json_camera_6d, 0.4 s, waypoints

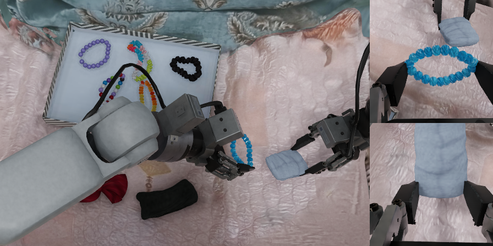R 217 76 1061, -69 49 54, -34 -87 36, 48. L 109 52 1010, 68 14 72, 30 85 -44, 73. Camera 1062, 0 -38 -92
{"right": {"position": [0.217, 0.076, 1.061], "rotation": [-0.644, -0.069, -0.762, -0.337, -0.869, 0.363], "gripper": 0.048}, "left": {"position": [0.109, 0.052, 1.010], "rotation": [0.666, -0.516, -0.539, 0.296, 0.846, -0.444], "gripper": 0.073}}

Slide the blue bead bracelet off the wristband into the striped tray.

{"right": {"position": [0.215, 0.072, 1.066], "rotation": [-0.727, -0.012, -0.686, -0.332, -0.869, 0.367], "gripper": 0.005}, "left": {"position": [0.070, 0.013, 1.030], "rotation": [0.747, -0.487, -0.452, 0.302, 0.855, -0.422], "gripper": 0.033}}
